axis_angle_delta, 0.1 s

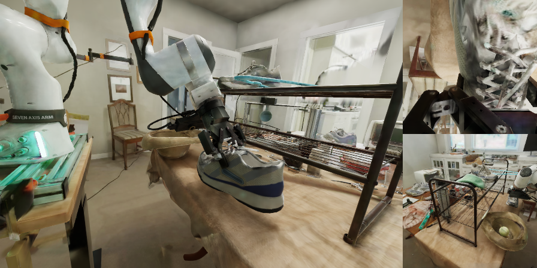R 463 -366 119, 16 -58 -80, 98 20 5, 72. Camera 190 -673 275, 47 86 -21, 88 -47 5

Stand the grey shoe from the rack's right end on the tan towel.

position: 3.6 -1.3 -2.3; rotation: 0.09 -0.97 -0.24 1.8; gripper: 3.3
